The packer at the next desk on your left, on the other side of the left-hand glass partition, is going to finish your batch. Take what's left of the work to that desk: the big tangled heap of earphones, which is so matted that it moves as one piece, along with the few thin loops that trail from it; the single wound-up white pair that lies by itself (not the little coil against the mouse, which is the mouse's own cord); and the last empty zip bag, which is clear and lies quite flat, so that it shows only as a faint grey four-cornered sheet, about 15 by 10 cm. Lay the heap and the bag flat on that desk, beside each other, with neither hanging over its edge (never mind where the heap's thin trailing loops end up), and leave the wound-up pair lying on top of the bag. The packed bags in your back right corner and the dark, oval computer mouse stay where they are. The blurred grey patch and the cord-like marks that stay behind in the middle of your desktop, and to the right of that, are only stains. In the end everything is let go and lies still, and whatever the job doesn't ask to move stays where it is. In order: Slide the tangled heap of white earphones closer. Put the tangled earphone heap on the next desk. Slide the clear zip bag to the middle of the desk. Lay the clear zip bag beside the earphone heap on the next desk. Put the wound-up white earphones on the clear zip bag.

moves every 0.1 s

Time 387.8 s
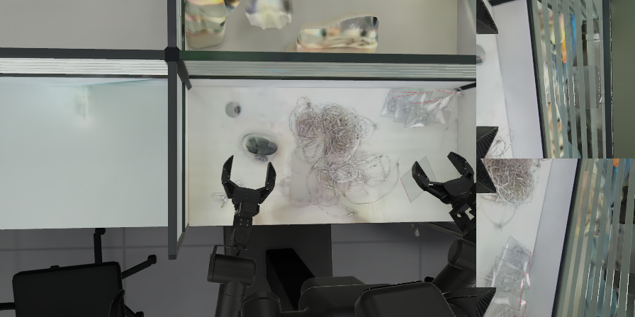C593 R661741250480558579597498526108e656730127 L524741250517526595598500482109e503718105

R491504504499497500492 L511504500498503501491
R483508508498494499492 L523508501496506502492
R473513513497491498480 L536510502495510503480e476506518
R468516516497490498483 L543512502494512504483e474509525
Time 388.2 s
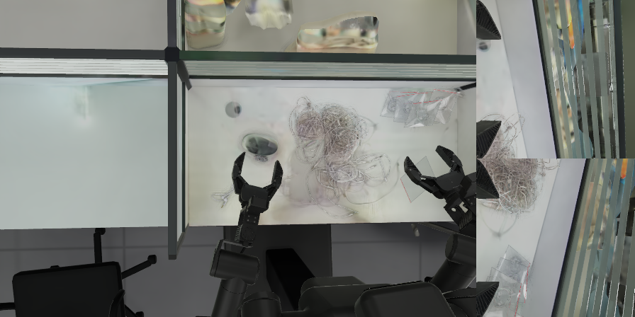C593 R653745254474561575594497534095e661729131 L534746250525534591596502473096e499720110

R461519518497487498471 L552515502493514504472
R458520520496486498479e523498531 L557515503492514504479
R456520521496486498469e522498538 L558515503492515505470
R457519521496486497479 L558513504493516505479
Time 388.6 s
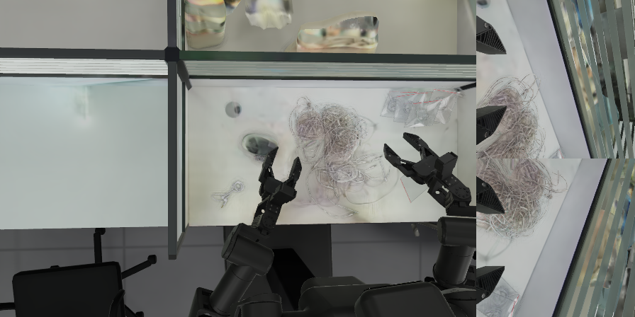C593 R637753262463566566586497551063e668729143 L556754250539547579589504454064e495727125

R456519521496485497470 L558514504493516505469
R456519522496485497479 L558515504492515505478
R456519522496485498469 L558515504492515504469
R456519522496485498478 L559515505493516504479
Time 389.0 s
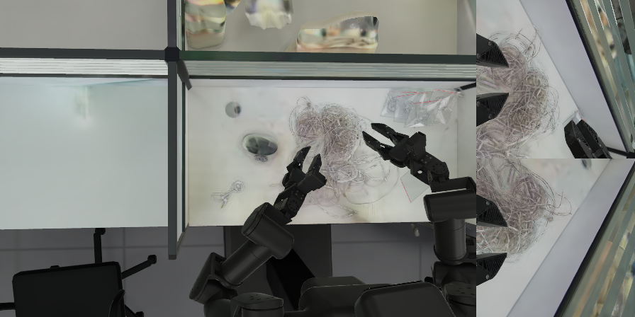C593 R620761270453571553574499568030e672728160 L579762249551559563576503436031e500735147

R457520521496485498472 L557517504492516505472
R457521521496485497482 L557517504492516505481
R467524518497489496483 L546521507492512507480
R476527515497492496492 L535527509492509509490
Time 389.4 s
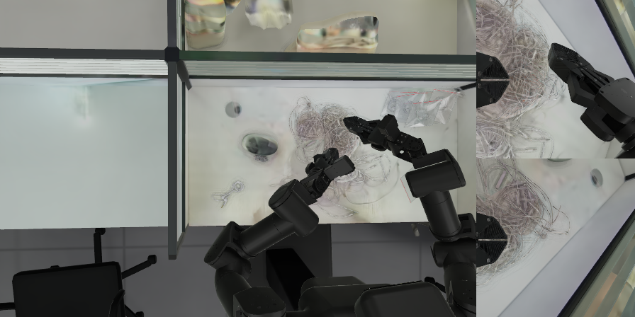C593 R606771277448575540561500579001e670725176 L599771250555570545563500422002e509736168

R484526509497495497500 L523526509493506508500
R489522507498497497500 L514523509495504507500e511491534
R493516504499498497500 L507518506496503505500e505492526
R494511503499498498500 L504512507498502504500
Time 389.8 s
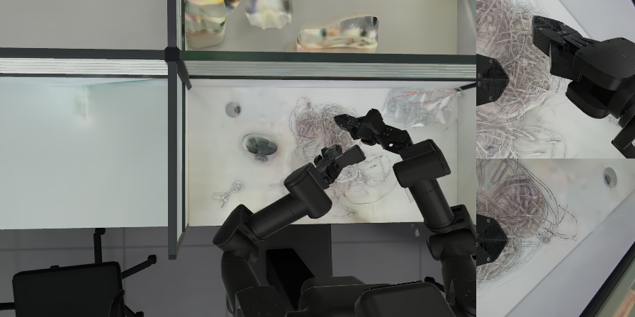C593 R602779280449579535557500582000e667725182 L604779253551578536558500419000e514734180

R497505502 L503505504
R498501501 L502501501
hold
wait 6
R502502500 L502502500
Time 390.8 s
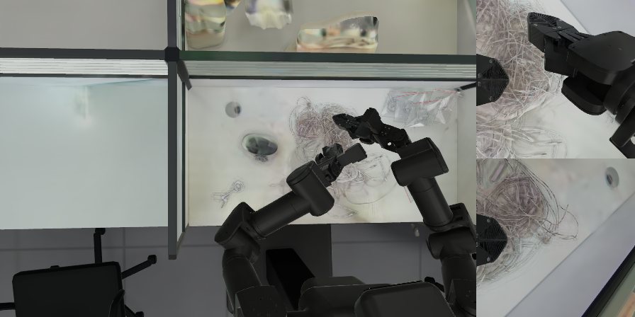C593 R601780280449579535557500582000e667725182 L605780253551579536558500418000e515733181

R504504500 L504504500
R506505500 L505504500
R506504500 L503502500
R503504500 L502503500
